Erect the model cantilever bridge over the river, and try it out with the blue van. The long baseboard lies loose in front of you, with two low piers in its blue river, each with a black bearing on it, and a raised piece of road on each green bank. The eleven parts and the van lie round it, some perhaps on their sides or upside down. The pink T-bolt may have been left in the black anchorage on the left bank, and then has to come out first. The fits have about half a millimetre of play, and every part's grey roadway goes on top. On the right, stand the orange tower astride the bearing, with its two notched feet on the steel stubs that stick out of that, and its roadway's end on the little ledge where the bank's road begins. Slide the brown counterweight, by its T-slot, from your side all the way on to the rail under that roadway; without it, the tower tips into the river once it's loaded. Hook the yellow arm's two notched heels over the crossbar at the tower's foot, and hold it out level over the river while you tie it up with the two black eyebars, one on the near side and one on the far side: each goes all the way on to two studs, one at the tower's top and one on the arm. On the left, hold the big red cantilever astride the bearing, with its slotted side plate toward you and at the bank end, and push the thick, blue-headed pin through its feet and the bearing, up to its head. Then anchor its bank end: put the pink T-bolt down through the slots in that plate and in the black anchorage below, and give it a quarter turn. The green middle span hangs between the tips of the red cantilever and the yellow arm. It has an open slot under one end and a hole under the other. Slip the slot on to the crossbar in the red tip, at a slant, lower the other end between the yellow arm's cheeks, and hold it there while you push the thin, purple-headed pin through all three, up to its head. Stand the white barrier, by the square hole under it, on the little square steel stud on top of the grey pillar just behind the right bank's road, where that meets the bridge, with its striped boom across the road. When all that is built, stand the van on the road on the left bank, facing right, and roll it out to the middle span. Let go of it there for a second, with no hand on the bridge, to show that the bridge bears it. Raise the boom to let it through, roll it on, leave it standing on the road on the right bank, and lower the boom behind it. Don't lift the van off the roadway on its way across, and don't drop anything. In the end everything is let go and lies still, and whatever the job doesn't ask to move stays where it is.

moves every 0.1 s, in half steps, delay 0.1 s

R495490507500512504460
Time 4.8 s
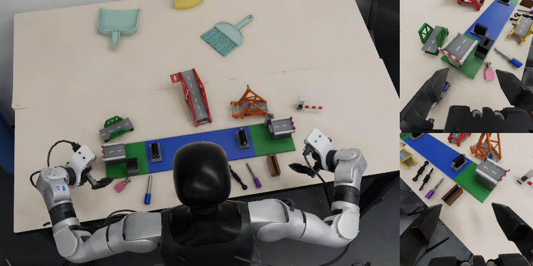C561 R567814406439566544561504579085e581783342 L433817399562562548564495423085e425788335

R488480517501522510460
R474470529502534516460
R464470536502540520467
R453476539500542520479
R447482540500542520492
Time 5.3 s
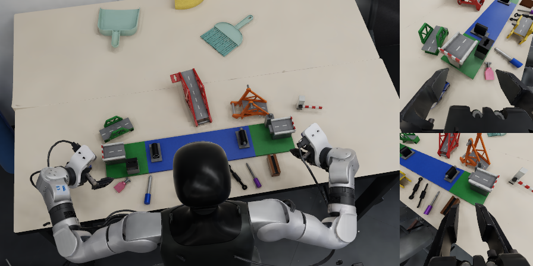C561 R563810412445561557576508565023e580786343 L433817399562562548564495423085e425788335

R445492538498540520500
R445500536498536518500
R445506536496534516500
R445508538496532514500
R442512546496532514500
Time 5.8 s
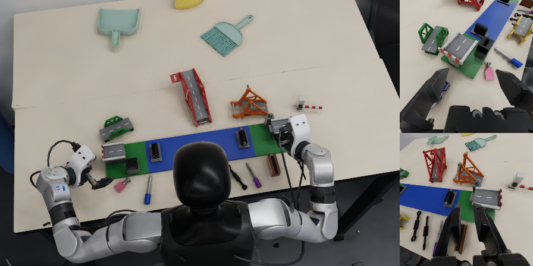C561 R552808422456553573590520539018e572797350 L433817399562562548564495423085e425788335

R442516552496534514500
R439520557496532514500
R438522561497530512500e424522544
R453522559497526506500e448510532
R454514553499518506500
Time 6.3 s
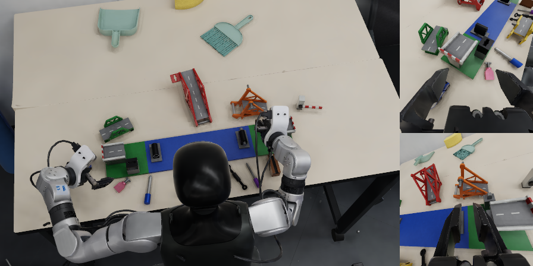C561 R541811435472550582594531514018e554806362 L433817399562562548564495423085e425788335

R460504532502506504500
R474500515
R485496504
R484494502
R484494502
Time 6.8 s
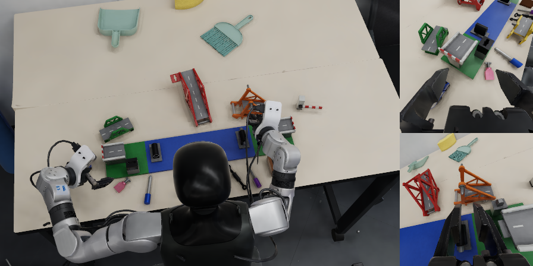C561 R538813440476550583594533507018e550806364 L433817399562562548564495423085e425788335

R484494502
R486494502
R490494501
R496496500
R498496500
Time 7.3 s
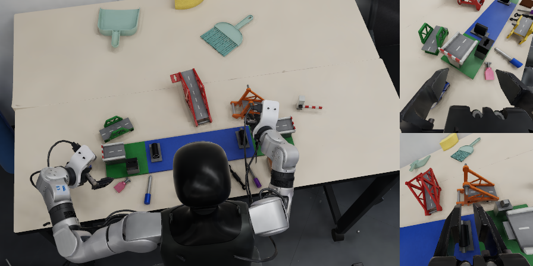C561 R536813440475549583594533509018e550806365 L433817399562562548564495423085e425788335

hold
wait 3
R496510514
R493516525500500502500
R495518526
R499514524
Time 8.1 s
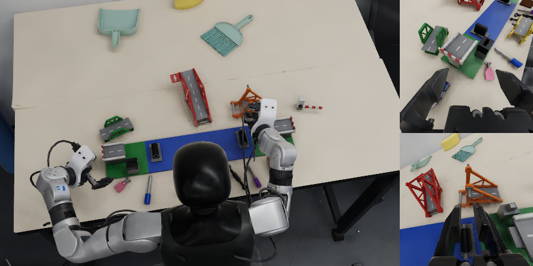C561 R534814442474549583594534509018e549806365 L433817399562562548564495423085e425788335

R499512522
R500510520
R500510516
R502506514
R500506514
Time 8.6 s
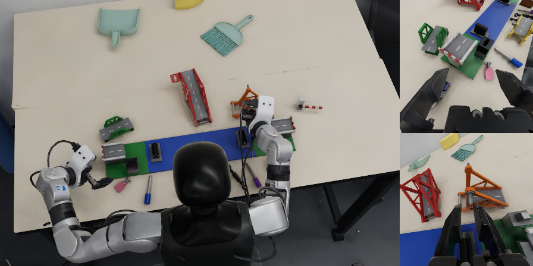C561 R533816446474549583594534509018e549805367 L433817399562562548564495423085e425788335

R500508514
R500506514
R503504510
R503500506
R504500502
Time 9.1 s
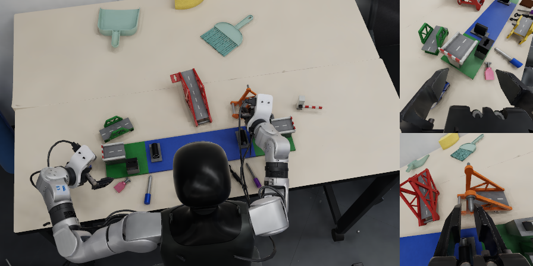C561 R533818448474549583594534509018e548804369 L433817399562562548564495423085e425788335

R504498502
R504498502502502500481
R504498502502502500482
R504498502502502500492
R502500500502500500492
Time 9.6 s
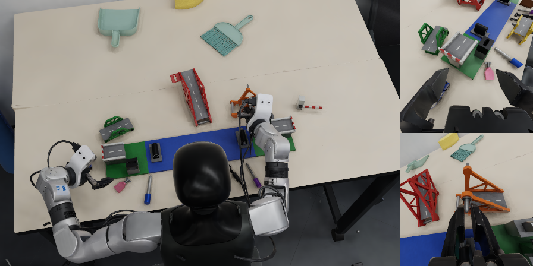C561 R533818449475549583594534509009e549804369 L433817399562562548564495423085e425788335

R502500500500500500492
hold
hold
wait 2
R500484500
R500470500
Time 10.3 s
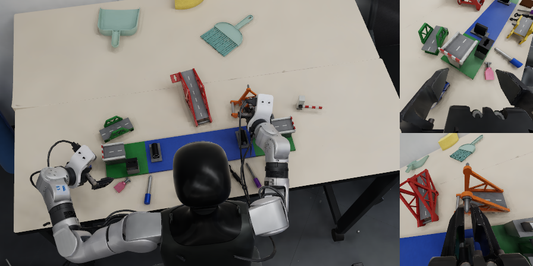C561 R533818449475549583594533509009e548804369 L433817399562562548564495423085e425788335

R481452492503496492492
R462442483508492485492
R439434471509488471492
R424430463511486461492
R430440458511486459492
